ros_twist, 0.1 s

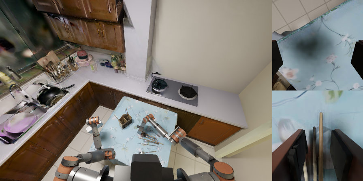R 506 6 39, 7 15 -99, 92 -40 0, 25. L 448 460 175, 24 1 -97, 65 -75 15, 72. Camera -71 32 1318, 69 3 -72, 3 -100 0

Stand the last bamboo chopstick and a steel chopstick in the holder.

right_twist: {linear: {x: -0.005, y: 0.000, z: -0.048}, angular: {x: 0.00, y: 0.00, z: 0.00}}
right_gripper: {position: 0.023}
left_twist: {linear: {x: 0.000, y: 0.000, z: 0.000}, angular: {x: 0.00, y: 0.00, z: 0.00}}
left_gripper: {position: 0.072}
